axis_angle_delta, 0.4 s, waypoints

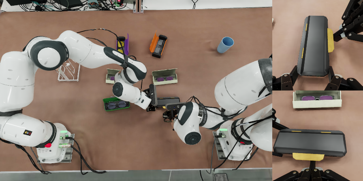R 139 -174 26, 56 7 -83, 10 -99 -1, 0. L 190 -90 19, 2 -62 -78, -100 -4 0, 64. Camera -97 36 1024, 35 0 -94, -1 -100 -1

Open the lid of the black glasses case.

right position: 2.8 -0.4 4.9; rotation: -0.72 -0.23 0.65 1.1
left position: -0.1 0.1 0.0; rotation: 0.73 0.02 0.68 0.7; gripper: 5.8
